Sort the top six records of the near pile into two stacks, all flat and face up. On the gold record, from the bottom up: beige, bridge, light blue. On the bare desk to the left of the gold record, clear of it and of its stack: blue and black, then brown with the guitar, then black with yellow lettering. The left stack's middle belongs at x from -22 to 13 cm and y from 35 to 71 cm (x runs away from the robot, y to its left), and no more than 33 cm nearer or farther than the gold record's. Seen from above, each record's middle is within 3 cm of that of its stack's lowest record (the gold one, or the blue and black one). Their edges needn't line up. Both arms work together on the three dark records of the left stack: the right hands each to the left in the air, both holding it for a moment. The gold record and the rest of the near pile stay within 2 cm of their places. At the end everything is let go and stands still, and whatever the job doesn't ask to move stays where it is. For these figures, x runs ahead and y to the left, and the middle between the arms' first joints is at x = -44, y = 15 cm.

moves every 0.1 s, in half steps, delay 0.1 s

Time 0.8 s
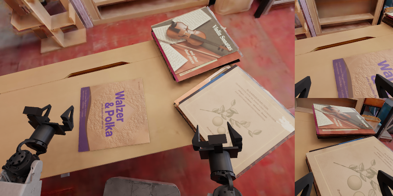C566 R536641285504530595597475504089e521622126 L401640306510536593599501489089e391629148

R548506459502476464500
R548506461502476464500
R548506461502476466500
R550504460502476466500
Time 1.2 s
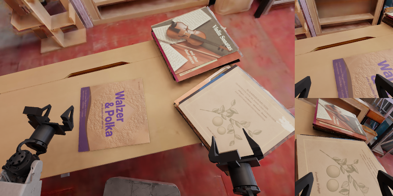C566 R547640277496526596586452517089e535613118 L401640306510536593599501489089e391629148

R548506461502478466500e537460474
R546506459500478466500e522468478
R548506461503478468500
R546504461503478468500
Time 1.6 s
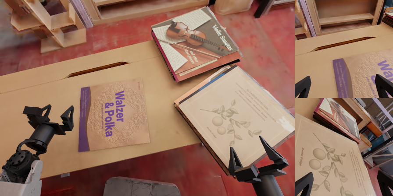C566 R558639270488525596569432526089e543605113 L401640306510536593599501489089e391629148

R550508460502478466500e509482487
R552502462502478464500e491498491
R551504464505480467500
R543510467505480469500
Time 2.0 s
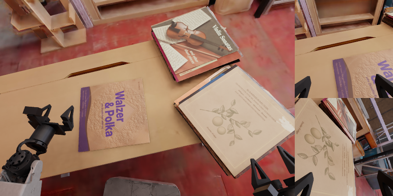C566 R569638262480526595546417532089e545601111 L401640306510536593599501489089e391629148

R543516467503480470500e487514505
R536530480501480470500e478534520
R534536494505484471500
R511562509503484475500
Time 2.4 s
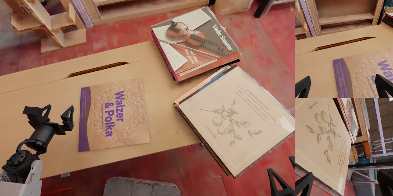C566 R578642256473529592521409535089e544603112 L401640306510536593599501489089e391629148

R508570515504484477500
R506548515502490486500
R504540518503490488500
R500540518504490485500e538496520
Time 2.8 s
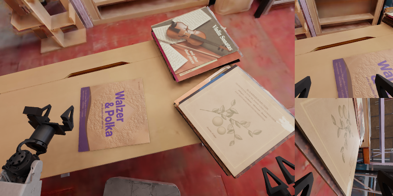C566 R579654257469531590507406534089e544608117 L401640306510536593599501489089e391629148

R506548517500490484500e548488519
R503530514499492488500
R503522510501494490500
R503520512503494492500e536488512
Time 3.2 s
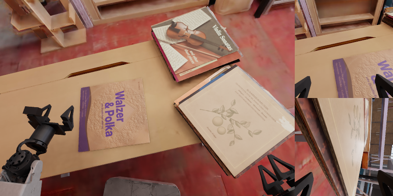C566 R579661259467532588497406533089e550608120 L401640306510536593599501489089e391629148

R503524510499494492500e543482511
R501520508497494492500
R507512505501496492500
R503512506501496494500
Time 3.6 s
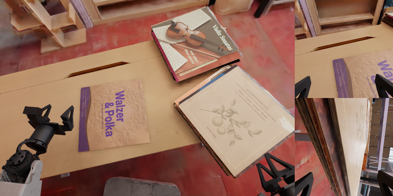C566 R579665260466533588493406532089e554606122 L401640306510536593599501489089e391629148

R501514508499496494500e529486509
R499512510502496496500e535484510
R501510508499496494500
R502506502
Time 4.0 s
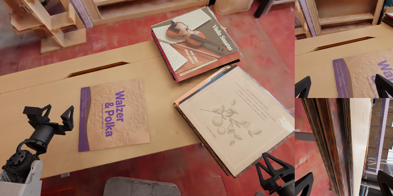C566 R579668261465533588490405531089e557605123 L401640306510536593599501489089e391629148

hold
hold
hold
hold
hold
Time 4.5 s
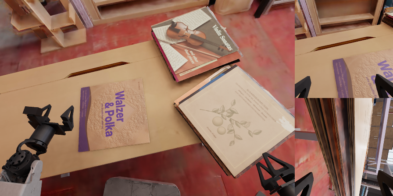C566 R580668261465533588489406531089e558605123 L401640306510536593599501489089e391629148

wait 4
R500518502506500503500
R498536504513500505500
R496534517513500505500
R491512533513500507500e511514531
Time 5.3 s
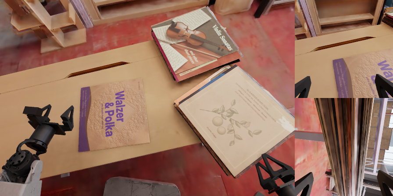C566 R580672261464529589489404528089e558606126 L401640306510536593599501489089e391629148

R490496541515502506500e516510533
R499494542513500505500
R498496540513500505500
R496496541515500504500
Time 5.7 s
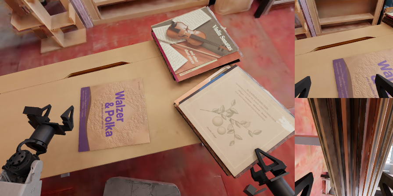C566 R577674267463521591494402520089e559609131 L401640306510536593599501489089e391629148

R495510529510500503500
R498528514e511506525
R500524502e513496513
R500522498
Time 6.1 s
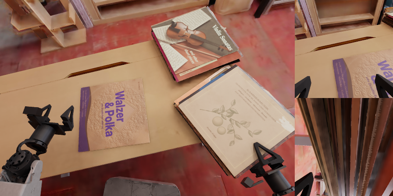C566 R577675272463513592496401513089e560613137 L401640306510536593599501489089e391629148

R500526498
R506528499
R504528498
R507528489492502497500
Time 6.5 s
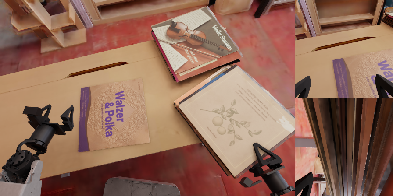C566 R577676273462510592497401510089e561612138 L401640306510536593599501489089e391629148

R508528483492502497500e510490495
R508526477492502497500e513486493
R509528473492500497500
R509528473492500497500
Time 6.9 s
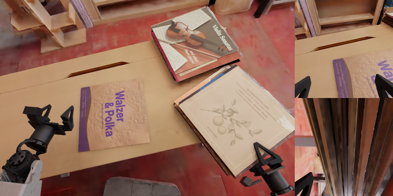C566 R577676273463510592497401509089e562612138 L401640306510536593599501489089e391629148

R506528479492502499500
R502528484492502499500
R500528484492502499500
R500526484492500499500
R502528484492500499500
R500526484492500499500
R500526486492502497500
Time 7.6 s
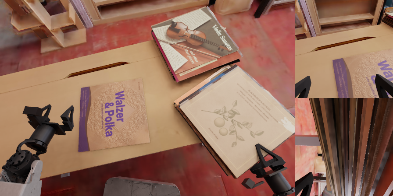C566 R578676272463510592497401509089e563611138 L401640306510536593599501489089e391629148

R500526486492502497500
R500526486492500499500
R500526486494500499500
R500526486494500499500
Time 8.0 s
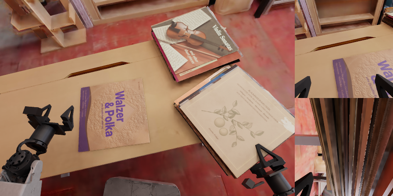C566 R578676271463510592496401510090e563611138 L401640306510536593599501489089e391629148

R501526488492500497500
R499524488492500497500
R499524488492500497500
R499524488492500497500
R499524488492500497500
R499524488494500499500
R499524488494500499500
R499524488494500497500
R499524488492500497500
R499524488492500499500
R502524482492500499500
R503524475494500499500
R507524471494500497500
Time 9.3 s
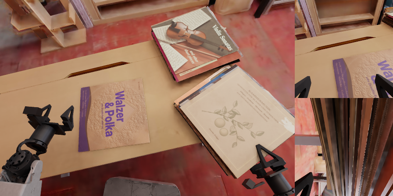C566 R579676271463510592497401510090e563610137 L401640306510536593599501489089e391629148

R507524469492500497500
R507524469492500497500
R505524467492500499500
R503524468494500499500
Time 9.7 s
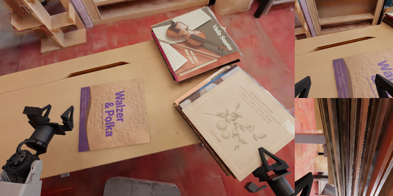C566 R580676268464510593496401510090e563609136 L401640306510536593599501489089e391629148

R503524468494498499500
R503524468492498499500
R505524467492498497500
R505522467492498497500
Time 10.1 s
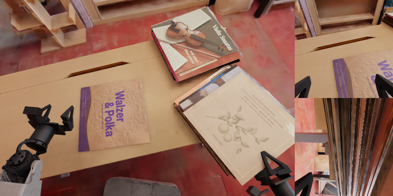C566 R582676265464510593497400509090e564608134 L401640306510536593599501489089e391629148

R503522470492498499500
R503522470492498499500
R503522470494500499500
R505524467494500499500
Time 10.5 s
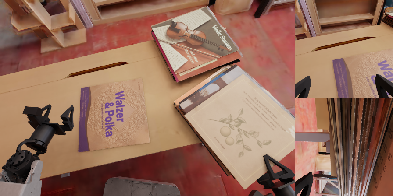C566 R583676262464510593496401510090e564607133 L401640306510536593599501489089e391629148

R503524468494498499500
R503522468492498499500
R503522468492498497500
R503512470492500497500
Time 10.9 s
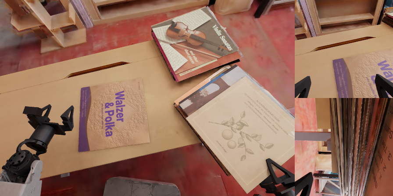C566 R584676259464510593496401509090e564605131 L401640306510536593599501489089e391629148

R501502472494498499500
R498482478
R497464488
R490452503509498505500
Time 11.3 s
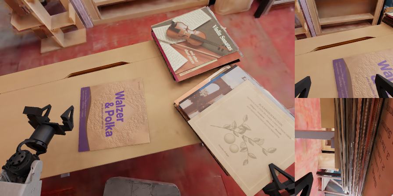C566 R585676254464516592494401514090e565603127 L401640306510536593599501489089e391629148

R488444517521500510500
R491442529527500511500
R489440533529500511500
R493456525521500508500e483522510
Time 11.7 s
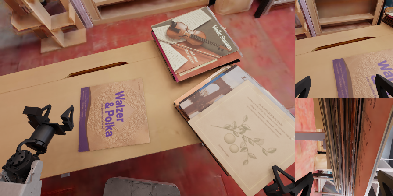C566 R584669254464507593498400506090e564601126 L401640306510536593599501489089e391629148

R496474515511500505500e485516506
R495484509507500505500
R497482508506500503500
R499480510506498503500
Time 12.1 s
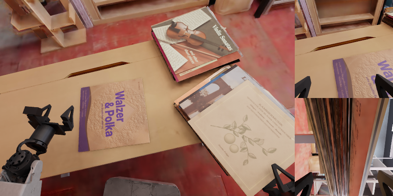C566 R583668256463502593500400502090e562604126 L401640306510536593599501489089e391629148

R499480510506498503500
R501484508
R501490506
R500494504
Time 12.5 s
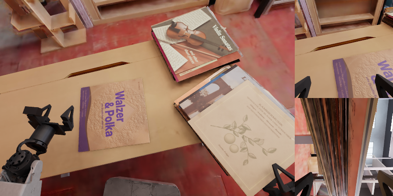C566 R583667256463501593501400501090e562604127 L401640306510536593599501489089e391629148

R500496502
hold
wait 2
R507500493
R513500489
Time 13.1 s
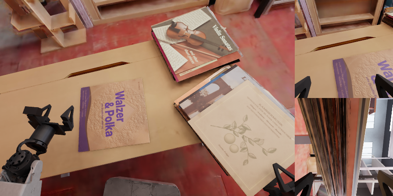C566 R583666256463500593502400500090e562604127 L401640306510536593599501489089e391629148

R517500486
R517504486
R514504484e495500494
R513504487e491502495
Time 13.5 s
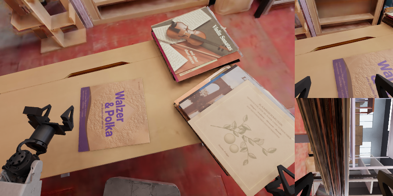C566 R585665255462499593502400500090e563603127 L401640306510536593599501489089e391629148

R515502486
R507506487
R501508490
R499506494
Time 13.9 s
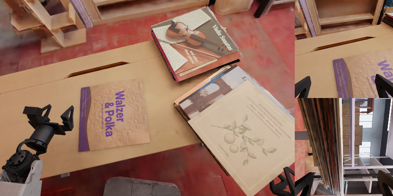C566 R589664254463498593501400499089e563603126 L401640306510536593599501489089e391629148

R500506496
R500504496
R500504498
hold
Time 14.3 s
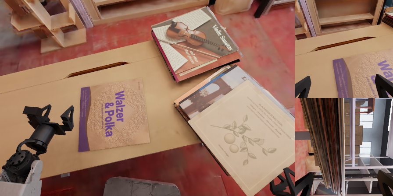C566 R589665253463499593501400499089e563603126 L401640306510536593599501489089e391629148

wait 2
R498500502500500500460
R498500502500500500460
R498500502500502500460
R498500502500502500460
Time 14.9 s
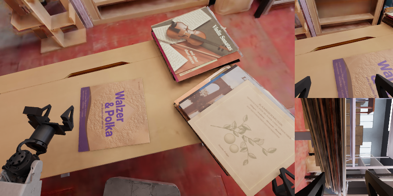C566 R589665253463499593501400500047e563603126 L401640306510536593599501489089e391629148

R500500500500500500461
R500498502502500500477
hold
hold
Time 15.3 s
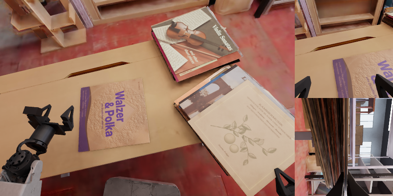C566 R588665253463499593501400499004e562603126 L401640306510536593599501489089e391629148

hold
R500488500
R500478500
R486458503
R472444505
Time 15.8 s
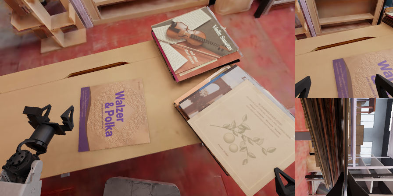C566 R588664253463501593500400501004e562603125 L401640306510536593599501489089e391629148

R451442509502496502497
R435452513504496504497
R435462513e470506479
R435464515506498503497e464512482
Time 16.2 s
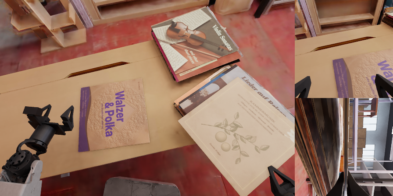C566 R578657255460504592499400504004e560600120 L401640306510536593599501489089e391629148

R431466515506498503497
R427470518
R451474513
R453478513504498502497
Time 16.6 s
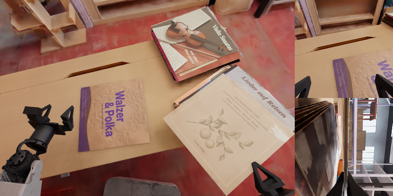C566 R565653258459503591500400503004e555602117 L401640306510536593599501489089e391629148

R443484516
R426480520e465520496
R447478516506498503497e466522498
R449484515506498503497
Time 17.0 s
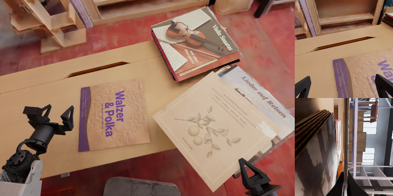C566 R554652260458504591499400504004e551603116 L401640306510536593599501489089e391629148

R444488518504498504497
R430484524506498501497
R448480520508498503497
R448484518506498503497
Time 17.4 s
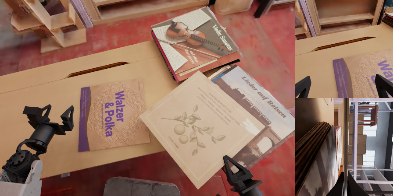C566 R543653263456504590499400504004e546607117 L401640306510536593599501489089e391629148

R442490518e462524506
R430484524504498502497e456528507
R450478519506500503497
R446482518506498503497
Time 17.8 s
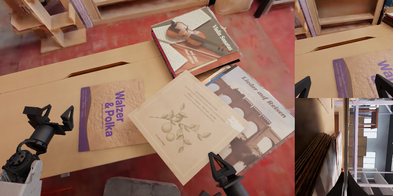C566 R531653265454504589499400504004e540610117 L401640306510536593599501489089e391629148

R440488519
R430486526506498501497
R448480520506498503497
R450482517504498504497
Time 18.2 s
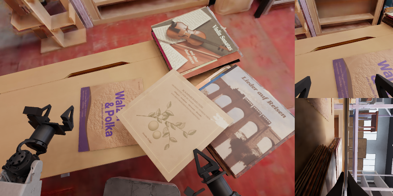C566 R519654268453504588499400504004e536613119 L401640306510536593599501489089e391629148

R444486520504498502497
R430484524506498501497
R446480518506498503497
R450480519506498503497
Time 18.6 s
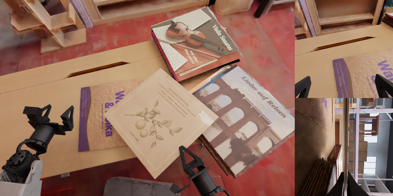C566 R508654270451505587498400505004e532616121 L401640306510536593599501489089e391629148

R444486522
R430486526506498501497
R446482518507498505497
R448484518504498504497
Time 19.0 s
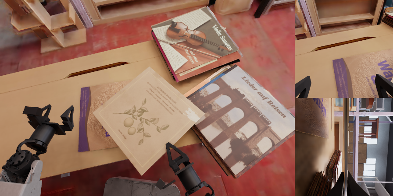C566 R496655273449505586498400504004e527619123 L401640306510536593599501489089e391629148

R446486522
R430484526504498502497e482520524
R444478520507496505497e490514519
R448484518506496503497
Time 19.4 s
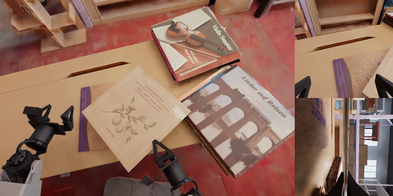C566 R484655276447505585498400505004e523622126 L401640306510536593599501489089e391629148

R450488521
R432488525504500502497
R441482516505496506497
R448484518505498506497
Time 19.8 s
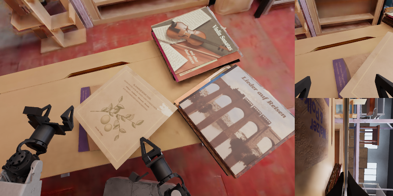C566 R473655279446505584498400505004e519625129 L401640306510536593599501489089e391629148

R448490524504500502497
R438492525e479518528
R438492521504498504497e481516528
R451500515502496502497
